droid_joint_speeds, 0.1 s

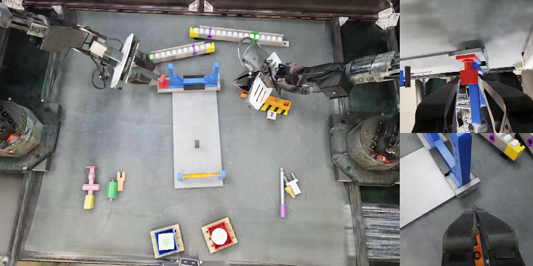R joints -24 1 54 1 -13 -2, 164 -107 59, 31 67 -67, 91 -41 1, 0. L joints 48 11 48 -94 41 -40, 170 111 57, -14 -78 -61, 98 -18 1, 23. Camera -209 -11 784, 29 0 -96, 3 -100 1

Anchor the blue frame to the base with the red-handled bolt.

[0.00, 0.00, 0.00, 0.00, 0.00, 0.00, 1.00, -0.33, -0.18, 0.29, -1.18, -0.39, 0.48, 1.00]
